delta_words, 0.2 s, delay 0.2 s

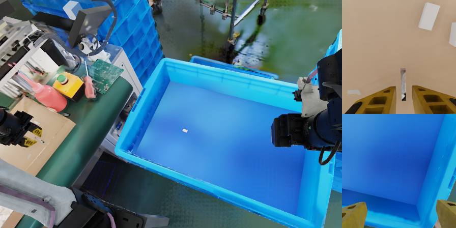R 213 467 166, 3 97 25, 99 0 -11, 69. L -529 537 236, 1 100 0, 45 0 89, 16. Camera 744, -14 87 46, 99 16 0

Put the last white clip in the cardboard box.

R right 0 tipaway 0 open 1 L right 11 up 39 near 1 tipaway 0
